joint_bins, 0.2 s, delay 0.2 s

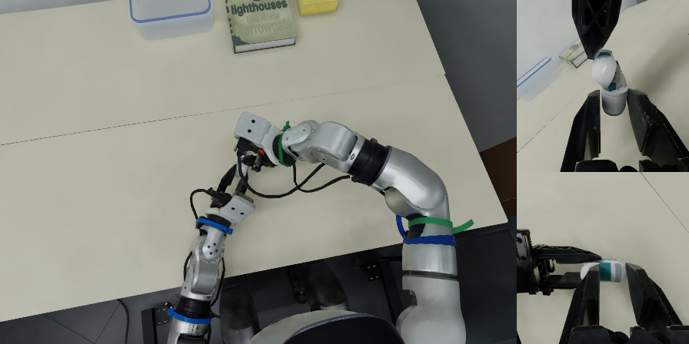R joints -90 -36 69 21 82 52 15, 361 24 122, 25 58 -78, 84 -53 -13, 21. L joints -11 21 -20 -8 11 4 -13, 341 46 79, 83 -54 -15, -53 -68 -50, 21. Camera 151 52 762, 26 -6 -96, -23 -97 1

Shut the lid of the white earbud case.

137 120 125 116 128 120 124 64 128 128 128 128 128 128 128 0
